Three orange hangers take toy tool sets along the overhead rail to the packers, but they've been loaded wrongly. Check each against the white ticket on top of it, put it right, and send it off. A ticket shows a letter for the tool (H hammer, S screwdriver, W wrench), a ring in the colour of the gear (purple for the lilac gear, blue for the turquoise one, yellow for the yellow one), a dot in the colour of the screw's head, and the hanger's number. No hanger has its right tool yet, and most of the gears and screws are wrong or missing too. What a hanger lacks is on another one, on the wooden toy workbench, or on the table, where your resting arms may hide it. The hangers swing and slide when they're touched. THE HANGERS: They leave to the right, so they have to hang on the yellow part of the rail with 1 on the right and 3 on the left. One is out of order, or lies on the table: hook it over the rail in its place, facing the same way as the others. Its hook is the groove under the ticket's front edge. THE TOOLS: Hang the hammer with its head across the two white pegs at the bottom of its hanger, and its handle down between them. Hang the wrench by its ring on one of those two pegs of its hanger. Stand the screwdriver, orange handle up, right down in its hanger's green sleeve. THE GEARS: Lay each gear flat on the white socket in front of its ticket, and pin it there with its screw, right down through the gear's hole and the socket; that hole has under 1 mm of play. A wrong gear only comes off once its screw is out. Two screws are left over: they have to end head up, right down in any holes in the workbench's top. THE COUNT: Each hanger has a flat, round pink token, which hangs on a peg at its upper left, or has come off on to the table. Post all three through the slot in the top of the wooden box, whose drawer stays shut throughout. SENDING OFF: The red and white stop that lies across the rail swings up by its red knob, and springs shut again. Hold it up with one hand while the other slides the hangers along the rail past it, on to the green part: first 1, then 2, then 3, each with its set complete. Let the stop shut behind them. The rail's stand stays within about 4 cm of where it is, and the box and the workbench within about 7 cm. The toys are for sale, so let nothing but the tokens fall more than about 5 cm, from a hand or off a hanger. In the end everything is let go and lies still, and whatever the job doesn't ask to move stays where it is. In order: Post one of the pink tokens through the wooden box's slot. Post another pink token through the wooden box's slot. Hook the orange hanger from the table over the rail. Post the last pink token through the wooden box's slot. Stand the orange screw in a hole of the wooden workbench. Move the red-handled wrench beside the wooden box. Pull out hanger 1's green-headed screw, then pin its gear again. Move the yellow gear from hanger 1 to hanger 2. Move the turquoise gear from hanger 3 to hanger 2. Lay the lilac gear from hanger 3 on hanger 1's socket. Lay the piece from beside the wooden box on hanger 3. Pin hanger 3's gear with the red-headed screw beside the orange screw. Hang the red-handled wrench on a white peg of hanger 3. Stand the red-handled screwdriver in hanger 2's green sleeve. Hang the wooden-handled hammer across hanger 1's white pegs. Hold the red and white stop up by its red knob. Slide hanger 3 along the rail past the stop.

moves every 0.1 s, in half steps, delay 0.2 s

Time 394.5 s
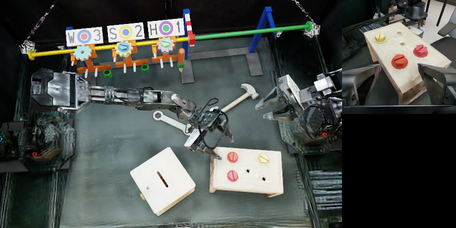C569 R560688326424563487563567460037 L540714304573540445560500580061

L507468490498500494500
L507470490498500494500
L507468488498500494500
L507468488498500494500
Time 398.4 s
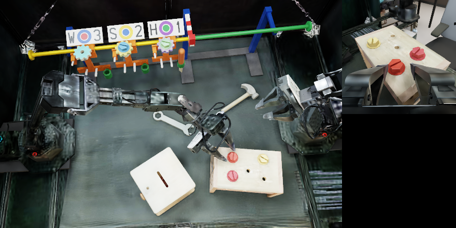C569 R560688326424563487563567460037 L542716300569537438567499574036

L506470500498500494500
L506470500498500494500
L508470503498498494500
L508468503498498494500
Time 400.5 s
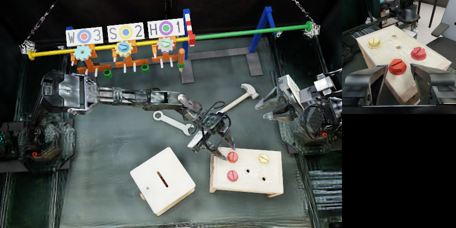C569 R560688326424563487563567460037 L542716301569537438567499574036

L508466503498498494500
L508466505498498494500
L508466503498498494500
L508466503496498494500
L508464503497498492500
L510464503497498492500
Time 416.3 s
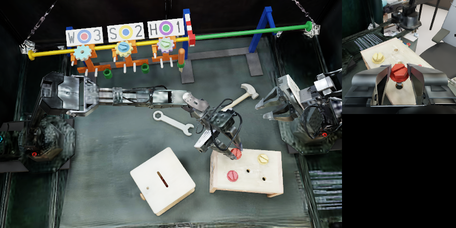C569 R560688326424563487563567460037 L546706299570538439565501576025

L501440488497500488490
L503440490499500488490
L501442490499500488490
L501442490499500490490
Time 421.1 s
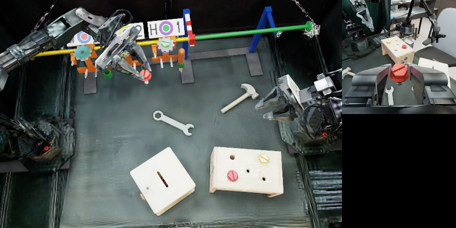C569 R560688326424563487563567460037 L479670347577528442559504581025

L429464533501492490490
L448472524501494492490
L448470522501494492490
L440470524501494492490
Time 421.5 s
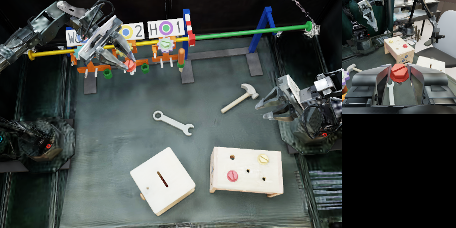C569 R560688326424563487563567460037 L469666353579526445556503583025

L429468533503490492490
L448474522503494492490
L450474520501494492490
L442472526501492492490
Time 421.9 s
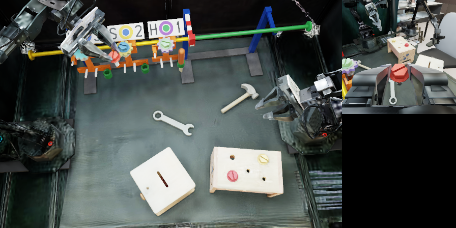C569 R560688326424563487563567460037 L459663358582525449552503585025

L431468535501490490490
L450470524503494490490
L450470524503494490490
L448470526503494490490
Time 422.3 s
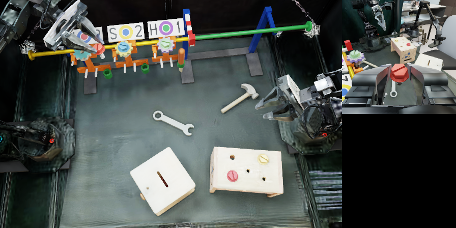C569 R560688326424563487563567460037 L448661363585523453548504588025

L443472532503492490490
L452474530503492490490
L471480518503496492490
L479492514503498492490
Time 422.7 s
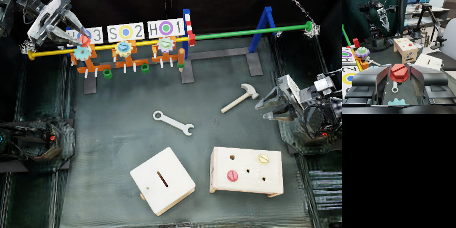C569 R560688326424563487563567460037 L439659368588520456544503590025

L485500511503498492490
L485504511503498492490
L487508509500498494490
L489508507500498494490
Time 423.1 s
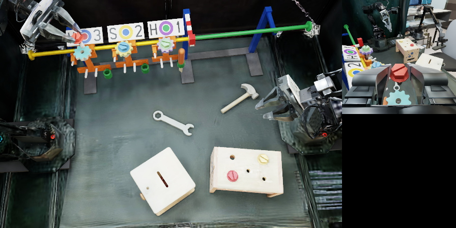C569 R560688326424563487563567460037 L435660370589519458543501590025

L490508505
L489506507
L490506505500498494490
L494502506
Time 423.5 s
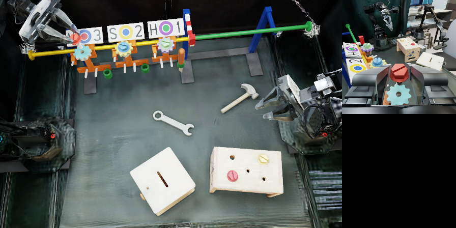C569 R560688326424563487563567460037 L433662371589518458542501591025

L498500504
hold
L500494500
L502494502
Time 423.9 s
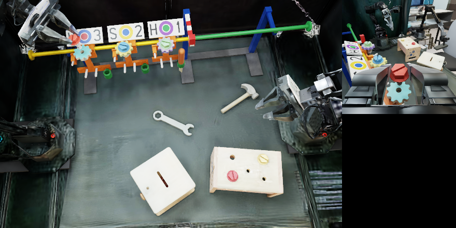C569 R560688326424563487563567460037 L432663371589518459541501591025

L502494500
L502494500
L502494502
L500494500
L500494500
L502494502
L502492502
L502494502
L502494502
L502492500
L502492500
L502494502
L502494502
L502494502
L502494502
L502492500
L500494502
L500496502
L500496502
L500496500
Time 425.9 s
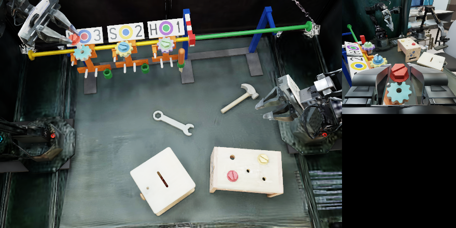C569 R560688326424563487563567460037 L432663371590517459542500591025

hold
L504502498505498508490
L504508498511496517490
L506508496515496519490
L509506493517496519490
L511506491516498521490
L511504493516498521490
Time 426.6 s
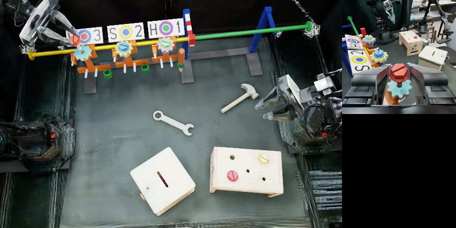C569 R560688326424563487563567460037 L432666371588528463539500592025

L508500495511498513490
L506494496506500504490
L504490496
L504490496
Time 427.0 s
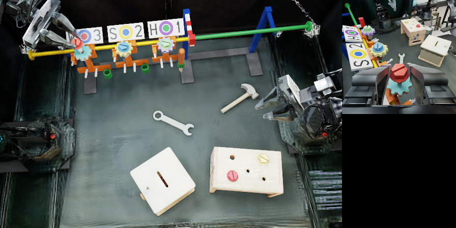C569 R560688326424563487563567460037 L433668371586538466538498593025

L504490496
L504490498
L504490496
L504490496
L506492498
L504490498
L504490496
L504490496
L506490496
L504492498
L504490496
L504490496
L504492496
L504492498
L504490496
L504492498
L504492498
L504492498
L504492496
L504494498
L504494498
L504494494
L507494492
L507492492
L506494494
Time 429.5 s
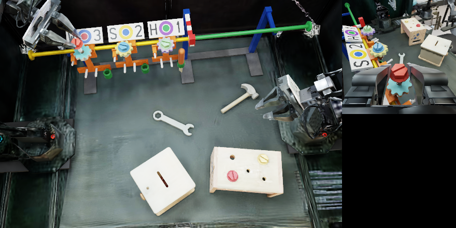C569 R560688326424563487563567460037 L433667370586538466538497592025

L504496496
L502496498
L504496498
L504496498
L504496498
L504496496
L504496496
L502496498
L502496498
L502496498
L502496498
L502496498
L502496498
L502496498
L502496498
hold
L502498498
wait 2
L502504498
L502510498
L500516500
L498518500
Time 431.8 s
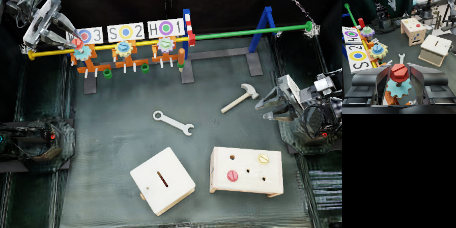C569 R560688326424563487563567460037 L434667370586538466538497592025

L500520500
L500522500
L498518500
L498512500
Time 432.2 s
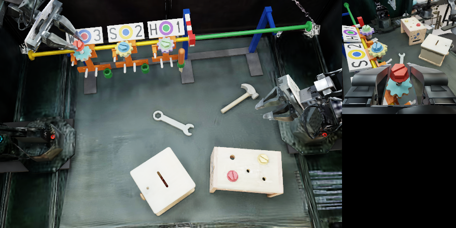C569 R560688326424563487563567460037 L434669370586538466538497592025

L500508500
L500506500
L498508500
L498506500
L498506502
L500506500
L498506502
L500506502
L500506500
L498506500
L498506500
L500506500
L498506502
L498506500
L498506500
L498506502
L500506500
L498506502
L498506502
L500506500
L500506500
L498506500
L498506502
L498502502
L500498500
L500494500
L498490502
L500488502
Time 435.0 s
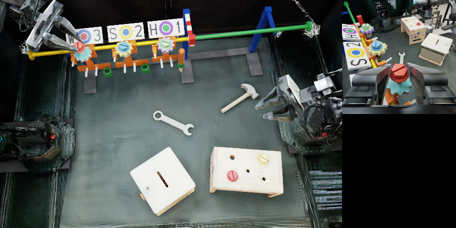C569 R560688326424563487563567460037 L434670369586538466538497592025

L498488502
L500486502
L500486502
L500486502
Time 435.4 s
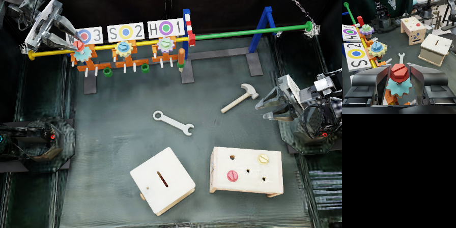C569 R560688326424563487563567460037 L434668370586538466538497592025

L500486500
L498490500
L498494500
L500494502
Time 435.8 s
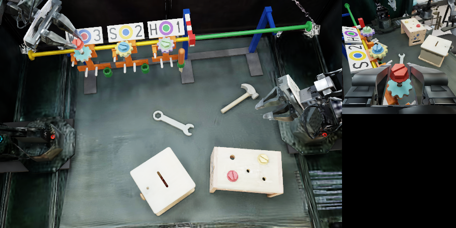C569 R560688326424563487563567460037 L434667370586538466538498592025

L500494500
L500496502
L500496502
hold
L500496502
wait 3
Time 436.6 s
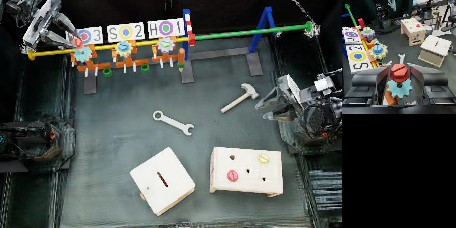C569 R560688326424563487563567460037 L434666370586538466538497592025

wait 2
L496498502495500492490
L492494505489502483490
L487496509484502477490
L485502513480500474490
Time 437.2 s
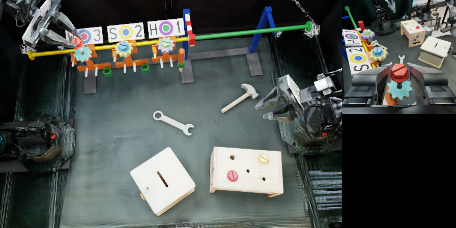C569 R560688326424563487563567460037 L434665369587534464539497592025

L485500513480500474490
L483500513480500474490
L487502509487498483490
L492506505493498491490
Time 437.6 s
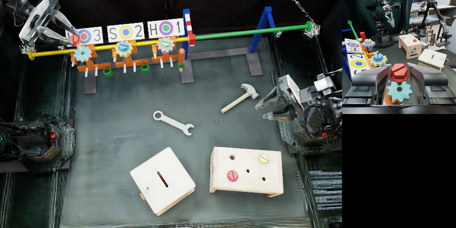C569 R560688326424563487563567460037 L432663371590517460541501591025

L496506504
L496508504
L496508504
L496508504
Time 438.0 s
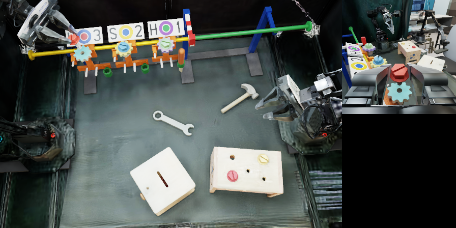C569 R560688326424563487563567460037 L432663371591512460541502591025

L496508504
L496506504
L496506504
L496508504
L496508502
L496508504
L496508504
L496508502
L496508502
L496508502
L498506502
L496506502
L496508502
L496508504
L496506502
L496508504
L496508504
L496508502
L496506502
L496508502
L496506502
L496508502
L496508504
L496506504
L496508504
L496506504
L496508504
L496506502
L496508502
L496508504
L496506502
L496508504
L496508504
L496506502
L496508504
L496508502
L496508504
L496508504
L496508504
L496508504
L496506504
L496508504
L498506502
L496504502
L496506502
L496506502
L498506502
L498504504
L498504502
L498504502
L496504502
L498504502
L498504502
L498504502
L496506502
L498504502
L498504504
L498504502
L498504502
L496504502
L498504502
L496504504
L496506502
L498504502
L498504502
L498504502
L496504502
L498504502
L498504502
L498504502
L498504502
L498504502
L498504502
L498504502
L498504502
L498504502
L498504502
L496506502
L498504502
L498504502
L496504502
L498504502
L498504502
L496506502
L496504504
L496504502
L498504502
L498504502
L496504502
L498504502
L498504502
L496504502
L496504502
L498504502
L496504504
L498504502
L500508498507498509490
L505514492515496519490
L507514490520496526490
L511510487522498526490
L509506491517498519490
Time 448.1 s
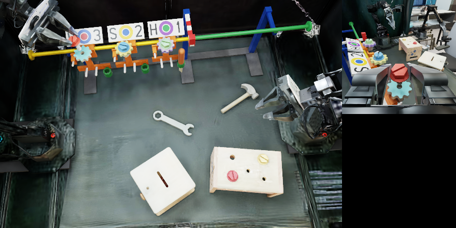C569 R560688326424563487563567460037 L432665371590522462538500592025

L507506490514498521490
L509508491516496523490
L509506491515498519490
L504502494509500511490
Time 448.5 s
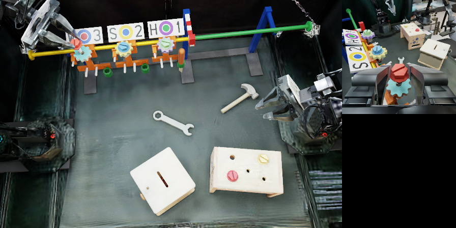C569 R560688326424563487563567460037 L433667369586537466538497593025

L500498498504500504490
hold
hold
hold
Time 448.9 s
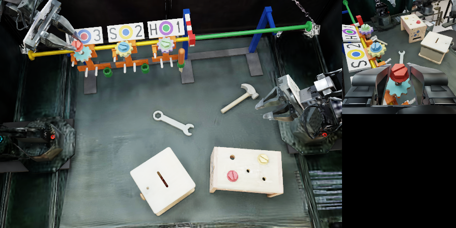C569 R560688326424563487563567460037 L434668369585542467538496592025

L502504502
L500510502
L500512500
L502516498
L500522498
L500520496
L500514496
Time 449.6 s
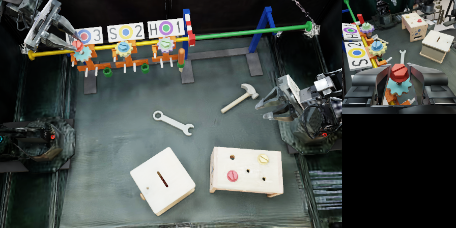C569 R560688326424563487563567460037 L434669369585543468537495593025

L502510498
L500508498
L500510498
L500510498
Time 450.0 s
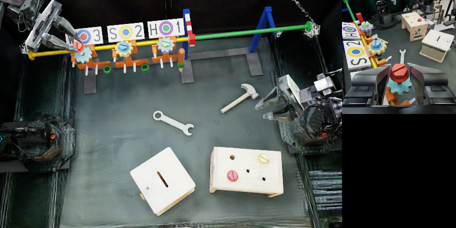C569 R560688326424563487563567460037 L434670369585542468537495593025

L500510498
L500508498
L500510498
L500506498
L500506498
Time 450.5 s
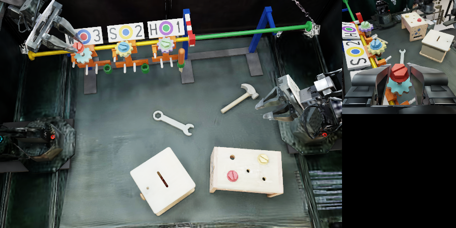C569 R560688326424563487563567460037 L434670369585542468538495593025

L500506500
L500506498
L500504500
L500504500
L500504500
L500506500
L500506498
L500504500
hold
L500504500
L500506500
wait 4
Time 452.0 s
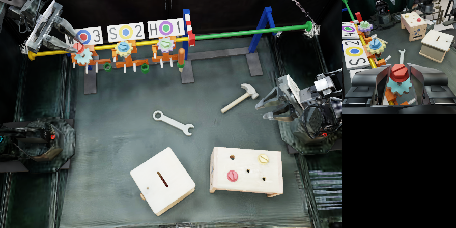C569 R560688326424563487563567460037 L434671369585542467538495592025

hold
hold
hold
hold
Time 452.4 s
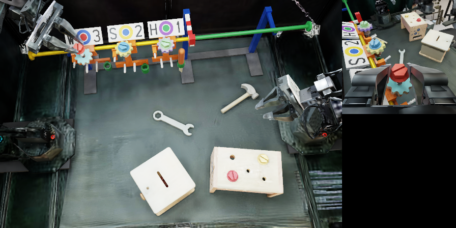C569 R560688326424563487563567460037 L434671369585542467538495592025

L500496500
L500492502
L500488502
L500484500
L500480502
L500478500
L500478500
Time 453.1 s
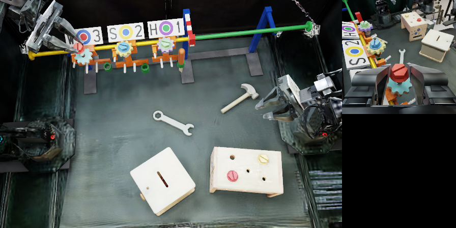C569 R560688326424563487563567460037 L434670369584543468538495593025

L500476500
L500476500
L500476500
L500480500
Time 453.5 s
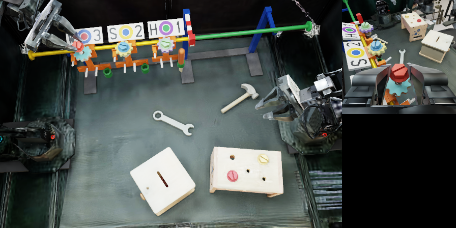C569 R560688326424563487563567460037 L434668369584543468538496593025

L500484500
L502486500
L502488500
L500492500
